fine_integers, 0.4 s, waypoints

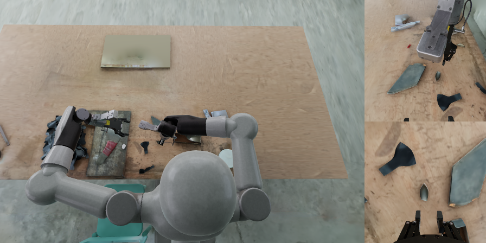R 342 130 83, 6 17 -98, 92 -39 -1, 29. L 392 328 160, -1 -70 -71, -100 1 0, 69. Camera 55 36 1179, 34 -2 -94, -2 -100 2
34191,13040,8279,-25271,-16652,-2189,2878,39239,32809,15999,17548,-17757,7214,6899

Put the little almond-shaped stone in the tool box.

34061,15291,5927,-25398,-16591,-2175,2818,39220,32790,15999,17543,-17760,7203,6940
